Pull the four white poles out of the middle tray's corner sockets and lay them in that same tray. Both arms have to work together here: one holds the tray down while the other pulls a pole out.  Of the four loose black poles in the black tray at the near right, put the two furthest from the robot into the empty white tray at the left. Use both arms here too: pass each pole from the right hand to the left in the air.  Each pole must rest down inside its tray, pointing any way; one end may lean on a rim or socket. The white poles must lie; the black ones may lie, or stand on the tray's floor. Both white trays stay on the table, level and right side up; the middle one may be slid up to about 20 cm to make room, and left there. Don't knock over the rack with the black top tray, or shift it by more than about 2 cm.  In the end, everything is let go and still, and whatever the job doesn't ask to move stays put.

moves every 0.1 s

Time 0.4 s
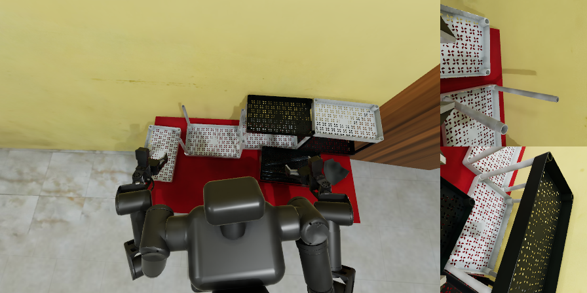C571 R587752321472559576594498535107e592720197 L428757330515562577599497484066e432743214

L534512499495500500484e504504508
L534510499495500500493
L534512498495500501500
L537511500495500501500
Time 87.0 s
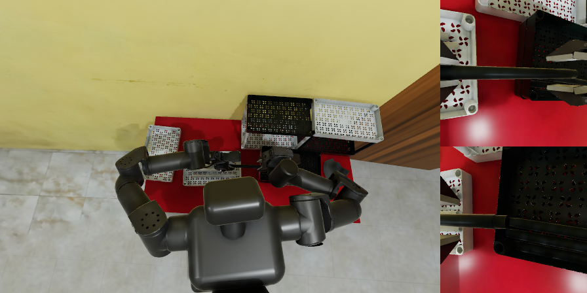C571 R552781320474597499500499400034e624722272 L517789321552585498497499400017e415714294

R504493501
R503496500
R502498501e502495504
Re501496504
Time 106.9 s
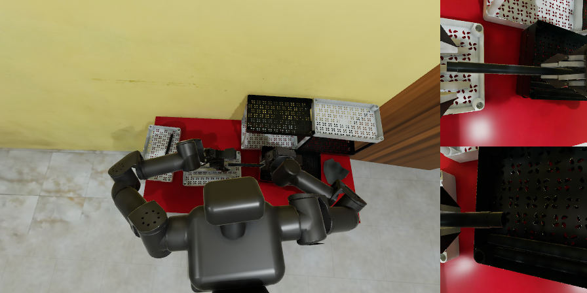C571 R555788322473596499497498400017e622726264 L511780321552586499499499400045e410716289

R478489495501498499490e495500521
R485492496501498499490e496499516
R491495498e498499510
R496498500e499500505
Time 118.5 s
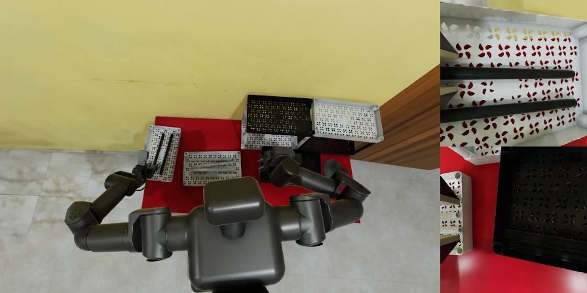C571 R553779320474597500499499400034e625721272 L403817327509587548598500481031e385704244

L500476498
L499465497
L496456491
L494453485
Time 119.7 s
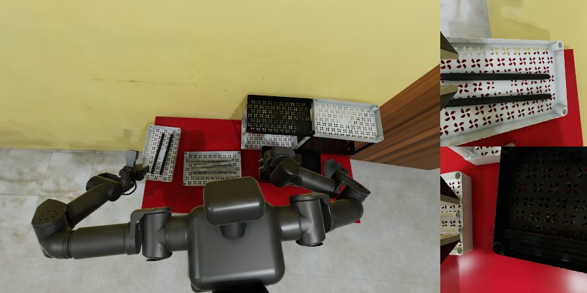C571 R553779320474597500499499400034e625721272 L400791320509587548598501481031e380675241

hold
hold
hold
hold
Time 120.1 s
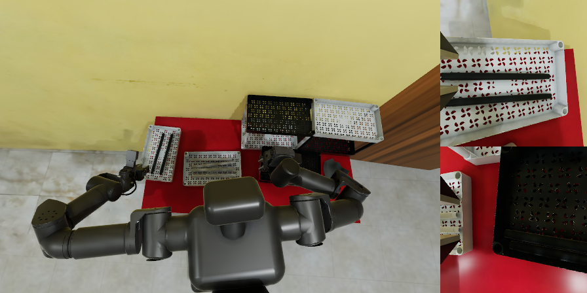C571 R553779320474597500499499400034e625721272 L400791320509587548598500481031e380675241

hold
hold
hold
hold
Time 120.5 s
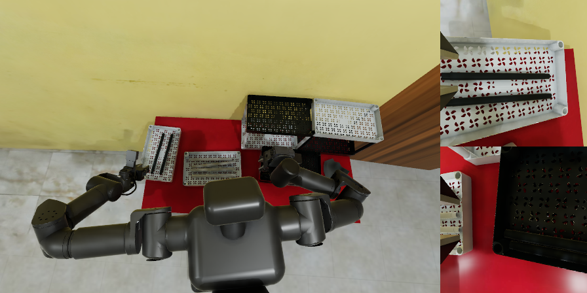C571 R553779320474597500499499400034e625721272 L400791320509587548598500481031e380675241

hold
hold
hold
hold
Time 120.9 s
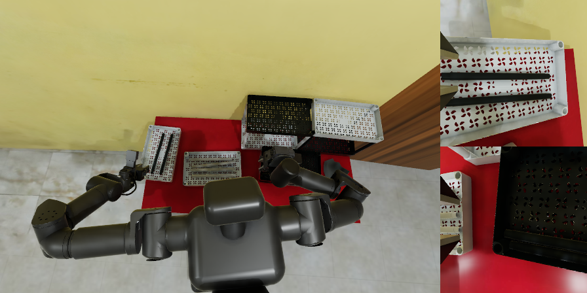C571 R553779320474597500499499400034e625721272 L400791320509587548598500481031e380675241

done
